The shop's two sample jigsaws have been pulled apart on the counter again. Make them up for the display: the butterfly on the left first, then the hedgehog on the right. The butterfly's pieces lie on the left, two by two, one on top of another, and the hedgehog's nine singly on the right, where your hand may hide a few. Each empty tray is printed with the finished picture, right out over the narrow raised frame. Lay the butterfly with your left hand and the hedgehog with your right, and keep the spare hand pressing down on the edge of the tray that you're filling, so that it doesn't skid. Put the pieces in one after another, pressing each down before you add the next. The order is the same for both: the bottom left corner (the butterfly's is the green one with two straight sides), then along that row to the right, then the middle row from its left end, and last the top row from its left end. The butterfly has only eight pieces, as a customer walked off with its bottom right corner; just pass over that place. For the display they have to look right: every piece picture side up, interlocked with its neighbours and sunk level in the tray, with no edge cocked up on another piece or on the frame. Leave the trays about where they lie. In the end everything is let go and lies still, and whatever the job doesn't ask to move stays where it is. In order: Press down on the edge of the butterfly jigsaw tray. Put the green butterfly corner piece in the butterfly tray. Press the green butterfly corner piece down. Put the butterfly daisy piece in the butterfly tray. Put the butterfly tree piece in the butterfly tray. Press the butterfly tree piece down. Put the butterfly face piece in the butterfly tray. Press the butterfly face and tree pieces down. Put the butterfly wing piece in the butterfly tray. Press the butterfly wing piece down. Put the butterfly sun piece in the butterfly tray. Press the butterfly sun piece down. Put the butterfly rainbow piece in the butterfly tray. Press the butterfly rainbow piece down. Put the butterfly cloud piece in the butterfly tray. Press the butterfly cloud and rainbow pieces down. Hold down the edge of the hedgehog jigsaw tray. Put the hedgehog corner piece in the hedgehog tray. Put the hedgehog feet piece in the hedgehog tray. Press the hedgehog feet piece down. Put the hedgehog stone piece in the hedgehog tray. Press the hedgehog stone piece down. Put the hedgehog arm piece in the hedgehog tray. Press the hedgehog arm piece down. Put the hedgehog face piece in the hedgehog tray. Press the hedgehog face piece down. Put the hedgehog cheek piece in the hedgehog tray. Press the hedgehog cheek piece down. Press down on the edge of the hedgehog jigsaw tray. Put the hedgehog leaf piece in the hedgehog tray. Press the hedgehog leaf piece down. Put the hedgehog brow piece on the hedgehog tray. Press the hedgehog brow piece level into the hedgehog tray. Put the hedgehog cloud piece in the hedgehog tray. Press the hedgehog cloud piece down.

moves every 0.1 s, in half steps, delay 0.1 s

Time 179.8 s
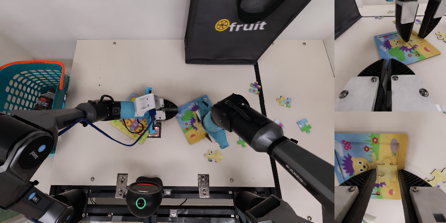C574 R532645273500600505543504410044 L507643290592539510510502401004

L464582487491496530500
L465582488491496530500
L465582488491496530500
R500492500 L465582488491496530500
R500486500 L465582488491496530500
R500486500 L464582487491496530500
R499488502 L465582488491496530500
R499488502502500501469 L465582488491496530500
R499488502502500501469 L464582487491496530500
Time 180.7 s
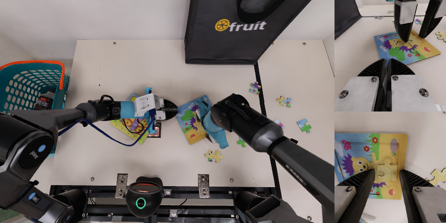C574 R532645273500600505543504410041 L507643290592539510510502401004

R499488502502500501482 L465582488491496530500
R499488502 L465582488491496530500
R500490500 L464582487491496530500
R500494500 L465582488491496530500
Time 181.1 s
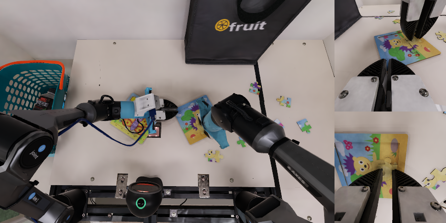C574 R532644273500600506543505410017 L507643290592539510510502401004

L465582488491496530500
R500502500 L465582488491496530500
R500506500 L464582487491496530500
R499510502 L464582487491496530500
R499514502 L465582488491496530500
R503520495497500498500 L465582488491496530500
R506526487492500497500 L465582488491496530500
R506524487494500499500 L465582488491496530500
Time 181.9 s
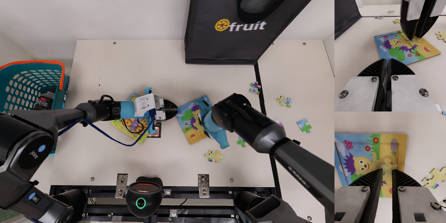C574 R532644273500600505543504410017 L507643290592539510510502401004

R505520489 L465582488491496530500
R503516492 L464582487491496530500
R500514496 L464582487491496530500
R499512497 L465582488491496530500
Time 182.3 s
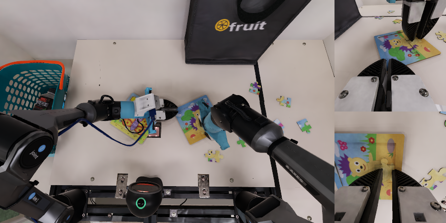C574 R533645272501600504543503410017 L507643290592539510510502401004

R499512497 L465582488491496530500
R499510497 L465582488491496530500
R499510497 L465582488491496530500
R499510497 L464582487491496530500
R499510497 L464582487491496530500
R498500503502500501500 L465582488491496530500
R494490510503500502500 L465582488491496530500
R495484508 L465582488491496530500
R495476508 L464582487491496530500
R499470509503492502536 L465582488491496530500
R506466509503484502536 L465582488491496530500
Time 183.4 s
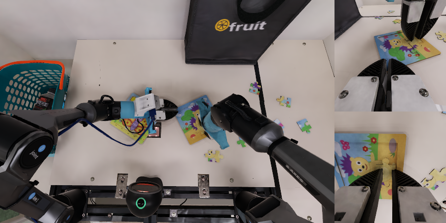C574 R532645273501600505544504410023 L507643290592539510510502401004

R520466510503468499522 L464582487491496530500
R530468512501454498505 L464582487491496530500
R542472517501436498500 L465582488491496530500
R549474519503422499500 L465582488491496530500
